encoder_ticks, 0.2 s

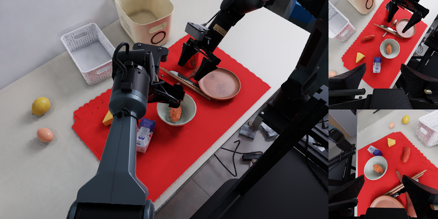R joints 5 100 -47 61 62 -103, 270 -126 133, -1 76 -65, 91 -27 -32, 98. L joints -46 75 -67 -6 62 14, 215 66 231, 22 -34 -91, -83 -56 1, 98. Camera -90 299 785, 39 -34 -85, -67 -75 0
2100,3184,1508,2739,2757,877,98,1524,2906,1283,1978,2750,2209,98

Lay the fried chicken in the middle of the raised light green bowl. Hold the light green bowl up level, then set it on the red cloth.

2097,3180,1508,2738,2767,881,100,1524,2906,1283,1978,2750,2209,100
